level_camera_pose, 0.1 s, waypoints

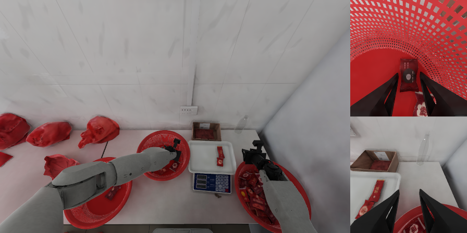R 428 730 368, 0 57 82, 100 0 0, 45. L -5 890 418, 15 91 39, 93 1 -38, 49. Base. Camera 912, 0 75 66, 100 0 0
R607683342500557582600500500045 L499722355515591539593501462049 B500500500

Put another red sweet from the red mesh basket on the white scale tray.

R607683342501557582600500499046 L499723355515591538593501463023 B499500500
